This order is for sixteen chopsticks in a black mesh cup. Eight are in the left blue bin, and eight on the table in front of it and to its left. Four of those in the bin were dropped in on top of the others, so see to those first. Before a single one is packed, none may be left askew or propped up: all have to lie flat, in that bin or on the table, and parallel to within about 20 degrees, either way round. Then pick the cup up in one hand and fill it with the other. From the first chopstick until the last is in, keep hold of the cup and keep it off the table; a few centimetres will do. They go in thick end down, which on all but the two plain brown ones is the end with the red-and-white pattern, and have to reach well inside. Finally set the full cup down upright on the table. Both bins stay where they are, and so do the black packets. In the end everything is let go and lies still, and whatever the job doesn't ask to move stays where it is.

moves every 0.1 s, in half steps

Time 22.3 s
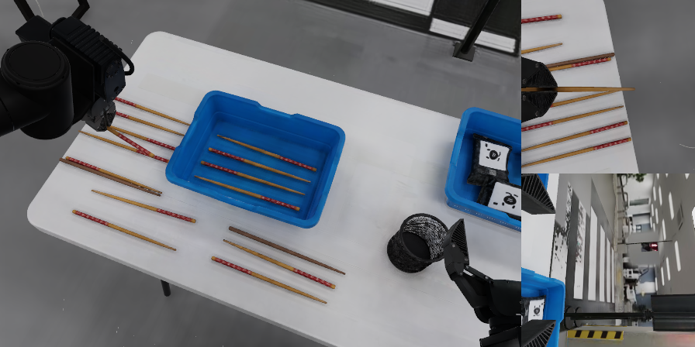C562 R594653312511504599599505489107e556653167 L427678366475596514550500586006e398595288

L459618500497462496495
L485636499500478498495
L498620492498490498495
L493592493498494500495
L494554499
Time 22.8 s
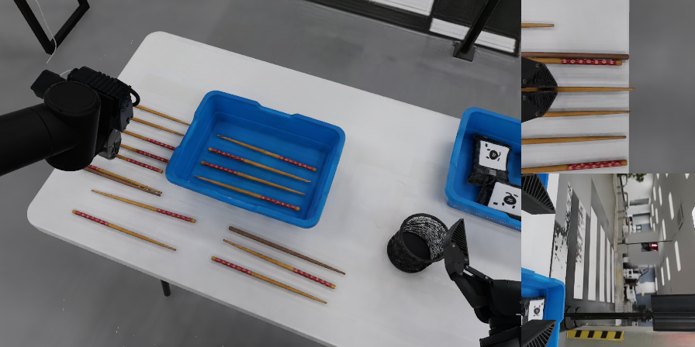C562 R594653312511504599599505489107e556653167 L424705366476597510536499593006e405605291

L497530496e512528498
L498510500500498500514e505522495
L502504500498498500511
L500500502500500500509
L503498504
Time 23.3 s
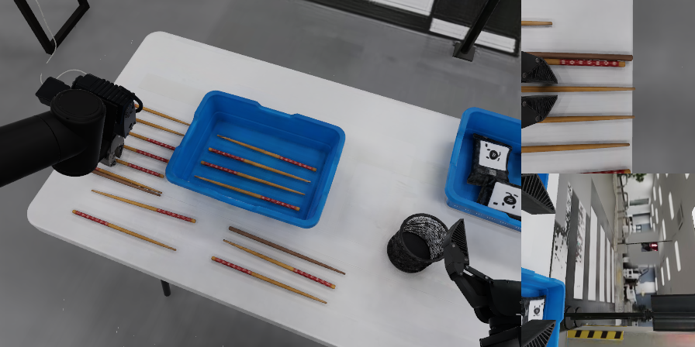C562 R594653312511504599599505489107e557652167 L424708365475596509536500593016e406608291

L500496502
L500496502
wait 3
R492516491494492499500 L506478499
R483532485487486496500 L511456496
R473564469476474494500e577474458 L520428498
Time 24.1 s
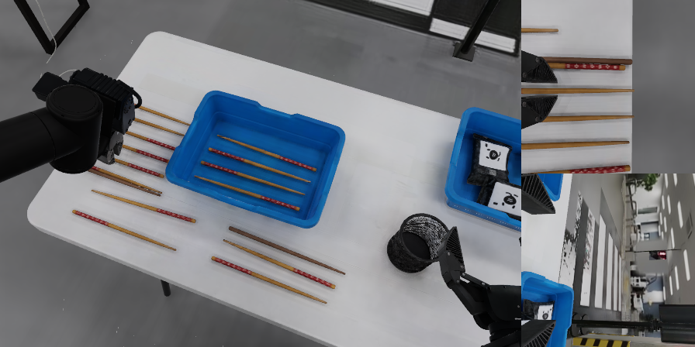C562 R591658310503511599600504497107e560651165 L425702364475596508536501593017e404606290

R461588459468464492500e597464454 L524410495
R466610460469466490500 L520428500
R467612468476474494500 L513454504
R477608474483482497500 L506480499
R482594483489488498500 L502490502
